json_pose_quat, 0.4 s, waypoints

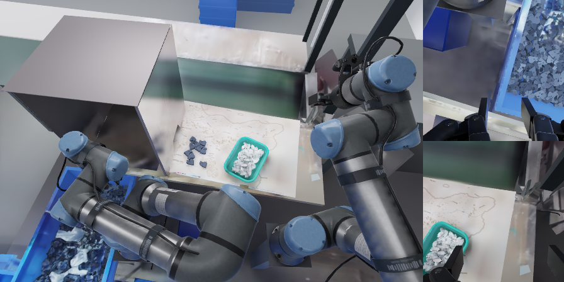R 375 -371 433, 48 -2 -88, -1 -100 1, 87. L 186 401 160, 0 0 -100, -20 98 0, 37. Camera -147 -7 1035, 52 2 -85, 3 -100 0
{"right": {"position": [0.375, -0.371, 0.433], "rotation": [0.008, 0.969, -0.001, 0.247], "gripper": 0.087}, "left": {"position": [0.186, 0.401, 0.160], "rotation": [0.000, 0.098, -0.995, 0.001], "gripper": 0.037}}

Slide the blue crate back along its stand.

{"right": {"gripper": 0.088}, "left": {"position": [0.167, 0.508, 0.143], "rotation": [0.000, 0.220, -0.976, 0.001]}}
